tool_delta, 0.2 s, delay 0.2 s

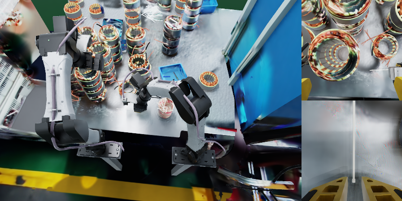R -58 852 418, -33 94 -1, 3 3 100, 14. L -252 561 476, 3 88 47, 100 1 -7, 94. Camera 878, 2 88 48, 100 -2 0

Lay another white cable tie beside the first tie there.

R508504475496502503499 L500500500
